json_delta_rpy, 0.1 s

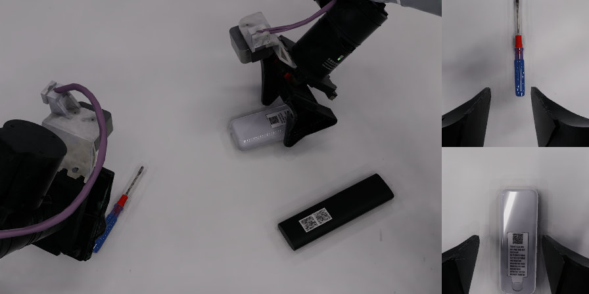R 339 -78 39, -28 65 -71, 95 32 -8, 76. L 185 166 65, 62 -32 -72, -45 -89 0, 47. Camera -124 7 696, 53 -1 -85, -2 -100 0

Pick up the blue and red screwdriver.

{"right": {"position": {"x": 1.0, "y": 0.4, "z": 1.6}, "rotation": {"roll": 0.1, "pitch": -0.3, "yaw": 0.0}}, "left": {"grip": 0.50}}
